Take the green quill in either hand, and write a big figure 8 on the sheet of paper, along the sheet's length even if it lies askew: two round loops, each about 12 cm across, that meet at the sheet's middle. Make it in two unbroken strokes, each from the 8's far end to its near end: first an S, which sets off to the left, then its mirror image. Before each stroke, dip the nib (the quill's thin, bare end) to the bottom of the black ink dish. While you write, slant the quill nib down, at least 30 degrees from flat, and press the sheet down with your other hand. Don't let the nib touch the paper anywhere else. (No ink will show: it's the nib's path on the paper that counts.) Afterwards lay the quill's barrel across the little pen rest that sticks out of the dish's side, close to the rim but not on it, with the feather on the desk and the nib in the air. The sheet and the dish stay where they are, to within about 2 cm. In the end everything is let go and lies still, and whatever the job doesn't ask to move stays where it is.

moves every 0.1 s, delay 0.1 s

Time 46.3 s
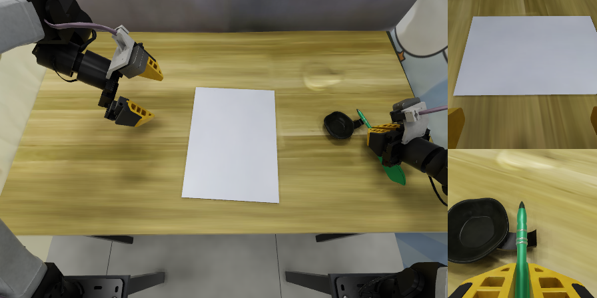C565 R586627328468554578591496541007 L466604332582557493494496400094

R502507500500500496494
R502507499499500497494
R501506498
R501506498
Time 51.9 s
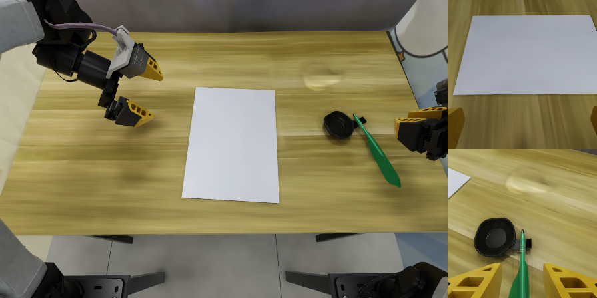C565 R589605323466556576591497542030 L466604332581558493494496400094

hold
hold
hold
hold
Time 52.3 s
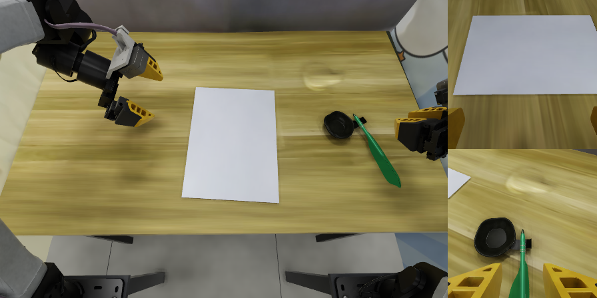C565 R589605323466556576591497542030 L466604332581558493494496400094

done
